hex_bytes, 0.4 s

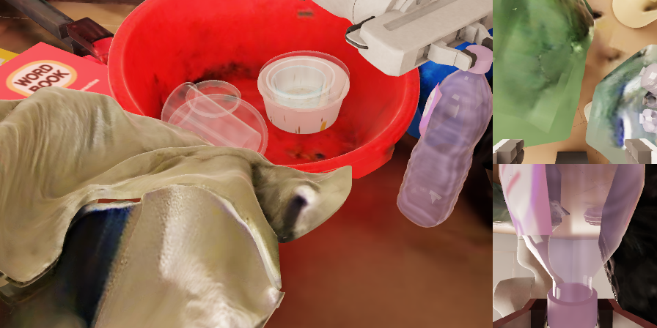R 272 423 654, 64 2 -77, 77 3 64, 33. L -397 317 -293, -2 100 4, 51 -3 86, 77. Camera 781, 0 68 74, 100 -1 0

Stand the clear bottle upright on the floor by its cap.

9C27FD7F87F57CE802A32800800800800800800000
